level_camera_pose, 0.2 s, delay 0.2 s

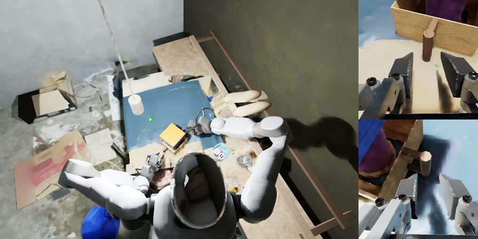R 32 1268 638, -62 74 27, 36 -5 93, 27. L -140 1289 471, 32 50 80, 93 -3 -35, 34. Camera 1342, -1 87 50, 100 2 0
R508817409438574527536495593027 L465822368532550580593497465034

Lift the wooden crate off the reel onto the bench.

R502823411438574526533495594026 L468827374530550581594498466033
